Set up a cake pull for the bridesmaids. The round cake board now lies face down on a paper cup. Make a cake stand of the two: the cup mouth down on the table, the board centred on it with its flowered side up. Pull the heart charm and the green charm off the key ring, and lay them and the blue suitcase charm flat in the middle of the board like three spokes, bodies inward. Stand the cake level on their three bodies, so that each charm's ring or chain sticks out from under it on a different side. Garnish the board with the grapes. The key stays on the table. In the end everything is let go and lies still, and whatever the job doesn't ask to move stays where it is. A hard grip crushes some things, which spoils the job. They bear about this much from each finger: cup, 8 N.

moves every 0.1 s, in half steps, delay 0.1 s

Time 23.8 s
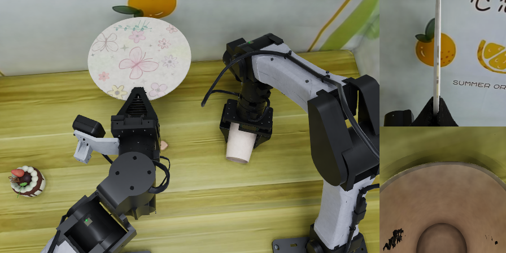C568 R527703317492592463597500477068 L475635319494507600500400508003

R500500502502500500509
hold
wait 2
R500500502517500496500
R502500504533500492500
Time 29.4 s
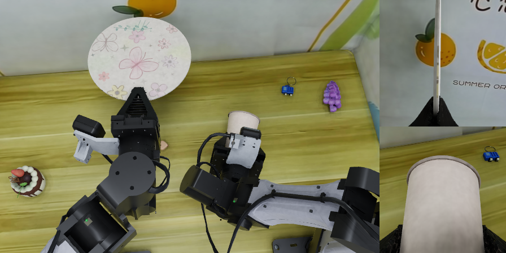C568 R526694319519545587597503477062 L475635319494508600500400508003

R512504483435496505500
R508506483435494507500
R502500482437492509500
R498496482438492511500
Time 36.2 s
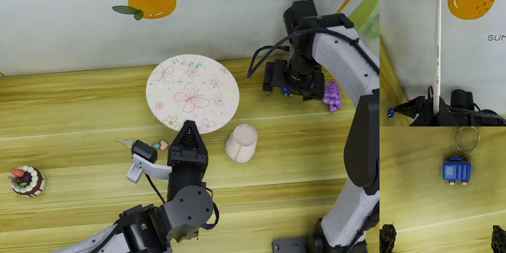C568 R555697347500600503599500483084 L498655312506510599509401510003

R517514568529492495500 L549530479510496483497
R506498555523494496500 L549532479508496483497
R505494545521496496500 L549532479508498483497
R506494537517496496500 L546530481508498483497
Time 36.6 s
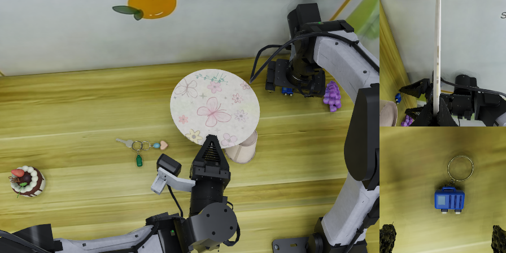C568 R558701351501600509599501485084 L509664308509509599509401508003

R506496535515496496500 L544528483508498483497
R505496531512498497500 L530512487506496485497
R504496523510498499500 L525504491506496485497
R502498516506500499500 L525496493506496485497
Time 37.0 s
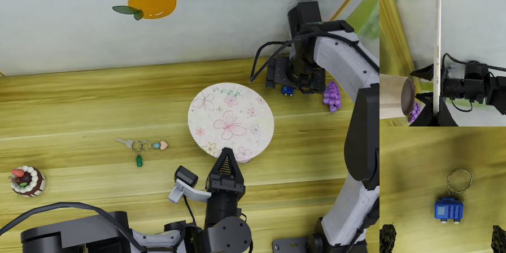C568 R558700354502599514599500486084 L516672304512507599508401506003

R501498508 L529502493505496489497
L529502493505496490497
L523498496505496490497
L518496498503496492497
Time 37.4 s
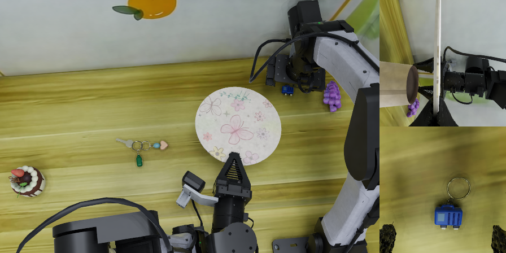C568 R558700355502599516599500487084 L520675303513506599505400505003

L516498498503496494497
L516498498503498494497
L519504496
L516504498
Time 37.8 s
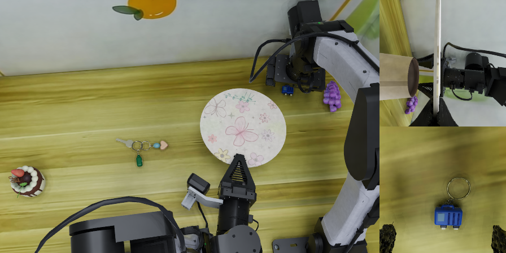C568 R558700355502599516599500487084 L522676302513505599503400504003

L512498497
L508494501
L504494500
L504496500
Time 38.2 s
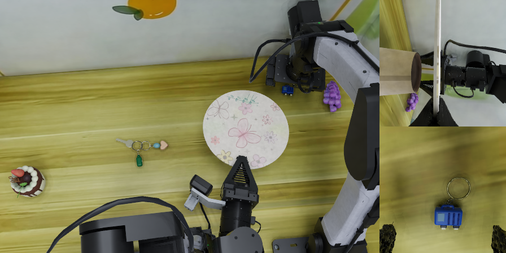C568 R558700355502599516599500487084 L524676302514504599502400504003

L504496500
L504496500
L504496500
hold
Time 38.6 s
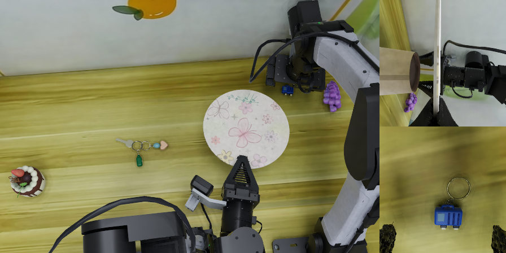C568 R558700355502599516599500487084 L524676302513504599502400504003

hold
hold
hold
L502512496
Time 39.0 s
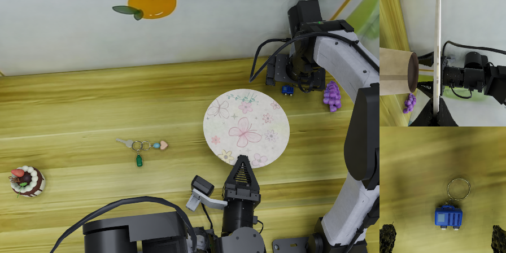C568 R558700356502599516599500487084 L524676302512504599502400503003

L505520492
L505524490
L503514494
L500508498
